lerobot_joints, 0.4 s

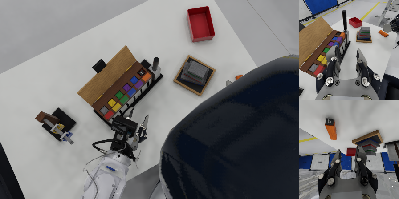R joints -4 -23 -33 -122 -135 -51 36, 291 -305 87, 49 -14 -86, 29 96 1, 40. L joints 32 -39 -7 -100 47 3 14, 377 33 171, 53 -80 -26, -83 -55 0, 45. Camera 260 71 1023, 16 -10 -98, -54 -84 0
{"right_j1.pos": -4.1, "right_j2.pos": -23.4, "right_j3.pos": -32.7, "right_j4.pos": -121.6, "right_j5.pos": -134.5, "right_j6.pos": -50.6, "right_j7.pos": 36.3, "right_grip.pos": 38, "left_j1.pos": 32.3, "left_j2.pos": -38.6, "left_j3.pos": -6.5, "left_j4.pos": -100.1, "left_j5.pos": 46.8, "left_j6.pos": 3.3, "left_j7.pos": 13.9, "left_grip.pos": 42}

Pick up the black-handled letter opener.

{"right_j1.pos": 7.8, "right_j2.pos": -28.4, "right_j3.pos": -36.3, "right_j4.pos": -124.8, "right_j5.pos": -139.8, "right_j6.pos": -54.3, "right_j7.pos": 29.0, "right_grip.pos": 37, "left_j1.pos": 32.3, "left_j2.pos": -38.6, "left_j3.pos": -6.5, "left_j4.pos": -100.1, "left_j5.pos": 46.8, "left_j6.pos": 3.3, "left_j7.pos": 13.9, "left_grip.pos": 41}
